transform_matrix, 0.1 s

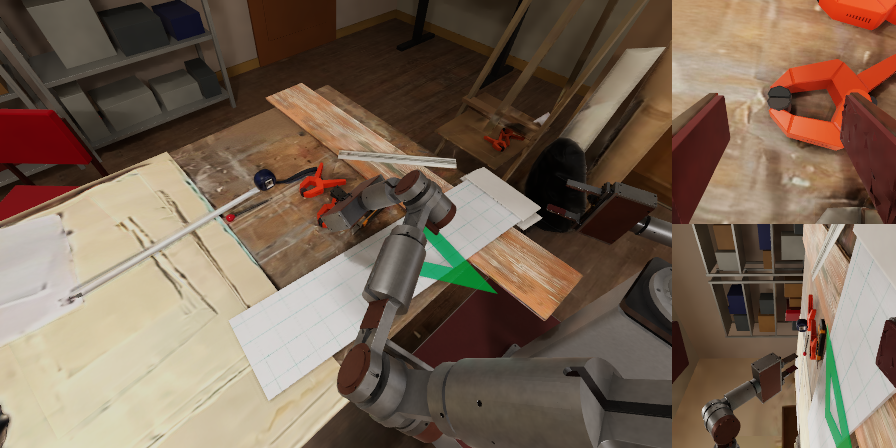R 268 -207 123, 95 32 -1, -1 0 -100, 84. L 635 258 86, 64 9 -76, 15 -99 1, 49. Camera 222 595 725, 46 -39 -79, -64 -76 0
right matrix: 0.320 -0.006 0.947 0.268 -0.947 -0.002 0.320 -0.207 0.000 -1.000 -0.006 0.123; gripper: 0.084
left matrix: 0.753 0.153 0.640 0.635 0.121 -0.988 0.095 0.258 0.647 0.006 -0.762 0.086; gripper: 0.049

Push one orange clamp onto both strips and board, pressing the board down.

left matrix: 0.755 0.137 0.641 0.645 0.109 -0.991 0.084 0.261 0.647 0.007 -0.763 0.076; gripper: 0.040
